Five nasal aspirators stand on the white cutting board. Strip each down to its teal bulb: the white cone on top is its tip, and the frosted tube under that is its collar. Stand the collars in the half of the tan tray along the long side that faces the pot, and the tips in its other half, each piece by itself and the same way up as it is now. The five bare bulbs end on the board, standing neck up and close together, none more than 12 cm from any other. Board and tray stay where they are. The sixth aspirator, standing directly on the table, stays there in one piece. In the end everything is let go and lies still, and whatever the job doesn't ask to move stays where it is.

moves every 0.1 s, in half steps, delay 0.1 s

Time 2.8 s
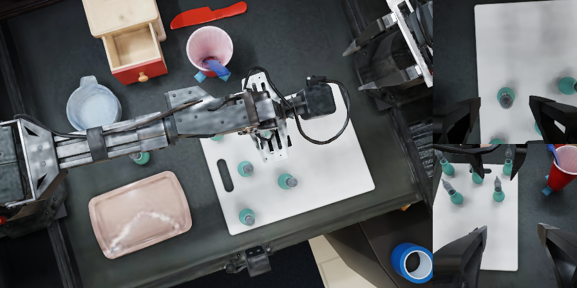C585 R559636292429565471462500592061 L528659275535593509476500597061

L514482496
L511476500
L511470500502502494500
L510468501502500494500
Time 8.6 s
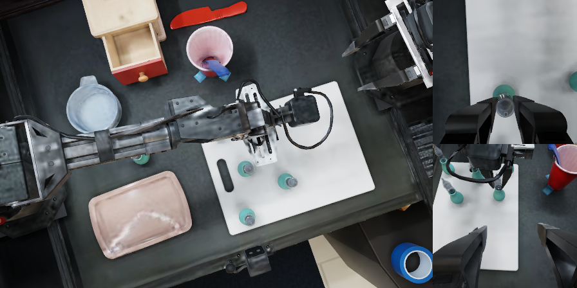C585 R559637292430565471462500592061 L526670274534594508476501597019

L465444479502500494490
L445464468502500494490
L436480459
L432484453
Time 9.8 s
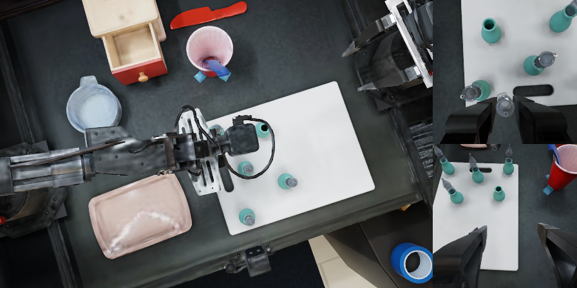C585 R559637292430565471462500592061 L499666261535593509476500597019

L452502468
L450506468
L440510464
L431512461
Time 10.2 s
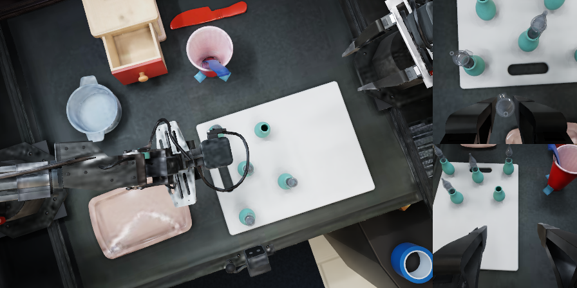C585 R559637292430565471462500592061 L487668255536593509475501597019

L452508468
L451512470
L440516466
L429518461
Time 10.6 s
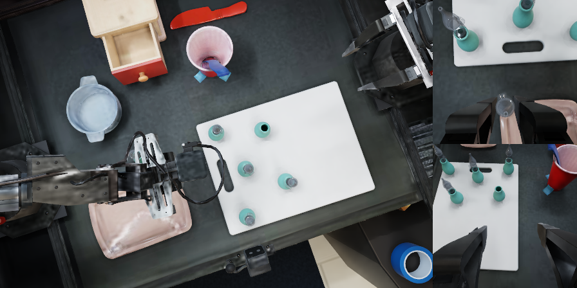C585 R559637292430565471462500592061 L477669250537593509475501597019

L450514468
L449516470
L439520468
L428522462
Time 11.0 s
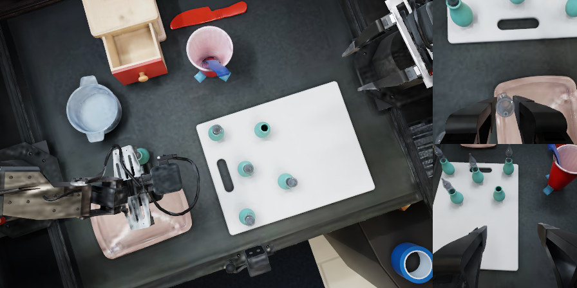C585 R559637292430565471462500592061 L469671245537592509475501597019

L449520470
L448520472
L438524470
L428528462
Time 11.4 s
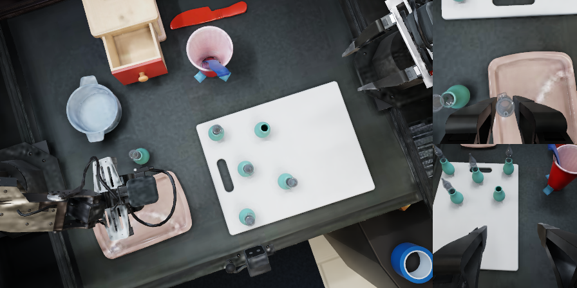C585 R559637292430565471462500592061 L457674239538592509474501597019

L448522472
L448526473
L441530475
L438530470
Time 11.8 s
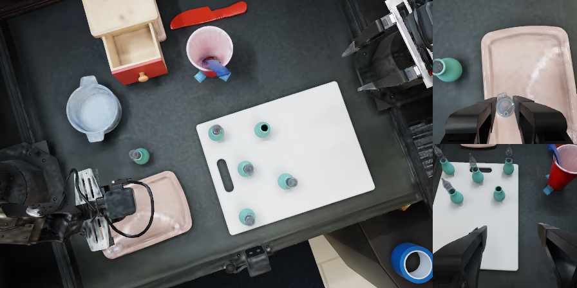C585 R559637292430565471462500592061 L448677234538592508474502596019

L453524477503504503490
L459526484502504505490
L463526489502502505490
L467526491504502506490
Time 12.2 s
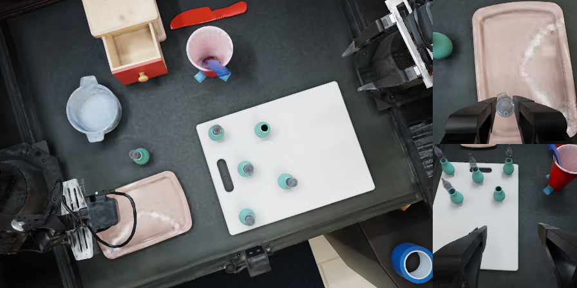C585 R559637292430565471462500592061 L441679230538592508474503597019

L471524492505502504490
L475522493503504503490
L480518497505504504490
L485520499
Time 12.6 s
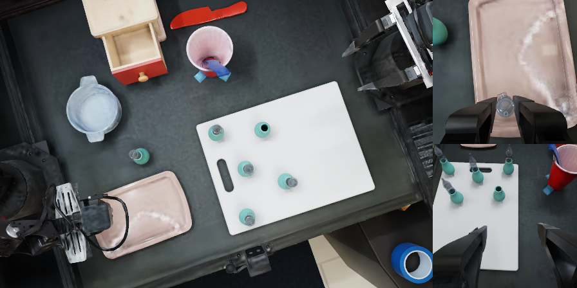C585 R559637292430565471462500592061 L438681228539592508475502597019

L487524502502502505490
L487528502502502505490
L489526502504500506490
L488520504504500506490
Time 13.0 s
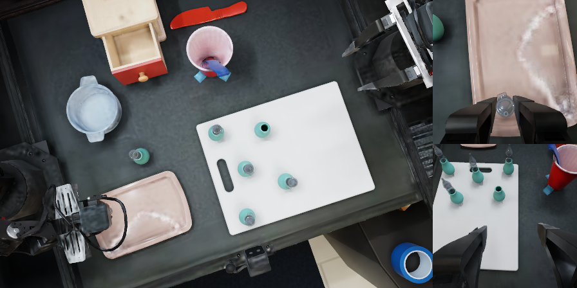C585 R559637292430565471462500592061 L438683227539592507475503597019

L490514503504502506490
L492512504502502505490
L490512503502502505490
L490512503505502504490
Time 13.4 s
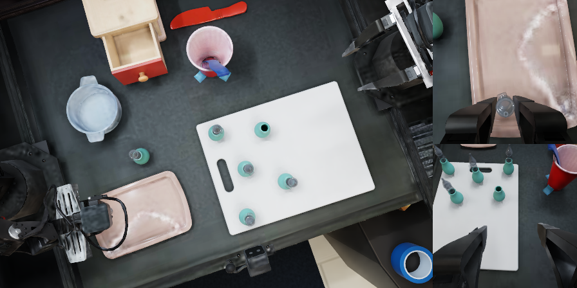C585 R559637292430565471462500592061 L437684227539592507475503597019

L492508504
L495506502
L497504503
hold
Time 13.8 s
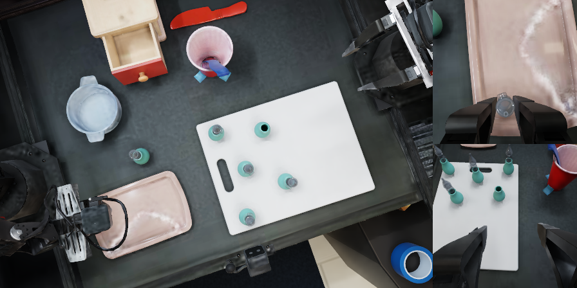C585 R559637292430565471462500592061 L436685228537592509476501597019

hold
hold
hold
L501498498498498499514
L501496498498498499513
